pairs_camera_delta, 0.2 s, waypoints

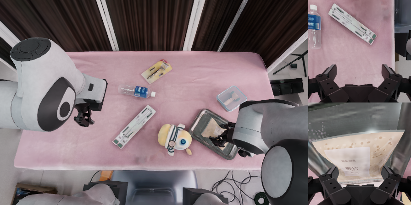R 322 155 851, -36 2 93, -70 65 -29, 80. L -218 28 601, 2 39 92, -10 92 -39, 85. Camera 873, -1 -40 -92

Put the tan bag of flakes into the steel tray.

R: position x=-3 y=-3 z=+5 rotation rx=+2.0 ry=-0.9 rz=+0.3 grip=-39
